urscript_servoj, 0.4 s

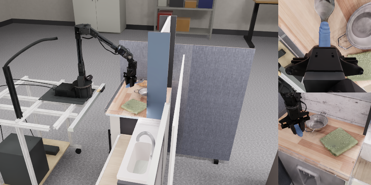R joints 18 2 34 3 55 -43, 245 77 59, -1 -1 -100, 85 -53 -1, 23. Camera 567 -1086 660, -20 86 -48, 97 23 0
servoj([0.3138, 0.0361, 0.5962, 0.0488, 0.9611, -0.7544])
rq_move(149)

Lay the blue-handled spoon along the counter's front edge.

servoj([0.2542, -0.0121, 0.6958, 0.0460, 0.9161, -1.1000])
rq_move(255)
